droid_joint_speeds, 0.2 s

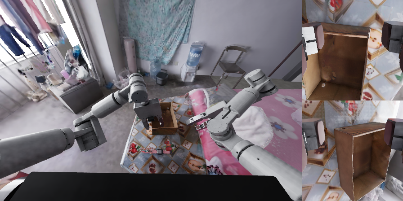R joints 155 -102 -36 -80 156 -138 -33, 460 -311 231, 2 60 -80, 2 80 60, 101. L joints -134 -107 151 -88 -36 107 96, 469 -26 213, 6 -23 -97, -9 97 -24, 101. Torso joints 145. Base. Camera 60 1 894, 71 1 -70, 1 -100 0

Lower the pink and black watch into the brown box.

[0.00, 0.00, 0.00, 0.00, 0.00, 0.00, 0.00, 0.00, 0.68, 0.05, -0.28, -0.30, 0.25, -0.27, -0.69, 0.01, 0.000, 0.000, 0.000, 0.00]
